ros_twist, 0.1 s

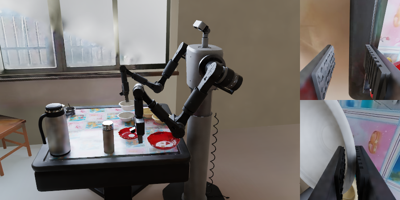R 537 -300 117, -9 53 -85, 9 -84 -53, 11. L 480 434 145, -3 1 -100, 2 -100 -1, 30. Camera 567 1775 878, -10 -93 -34, -99 11 0

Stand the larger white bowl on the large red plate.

right_twist: {linear: {x: 0.138, y: 0.305, z: 0.123}, angular: {x: -0.25, y: -0.13, z: 0.14}}
right_gripper: {position: 0.007}
left_twist: {linear: {x: 0.000, y: 0.000, z: 0.000}, angular: {x: 0.00, y: 0.00, z: 0.00}}
left_gripper: {position: 0.029}
